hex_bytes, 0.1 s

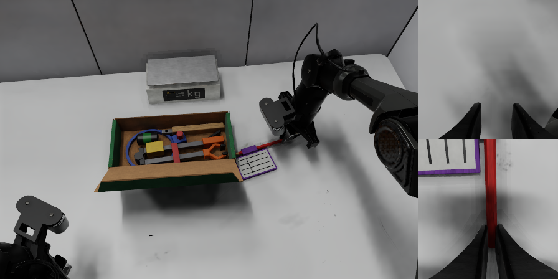R 179 660 435, -17 98 -4, -33 -2 94, 7. L -258 604 133, 10 97 20, 91 -1 -42, 24. Camera 677, 0 84 55, 100 0 0

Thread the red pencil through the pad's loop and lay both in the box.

7F87F97A17E2803804FFF800800800800800800C0C
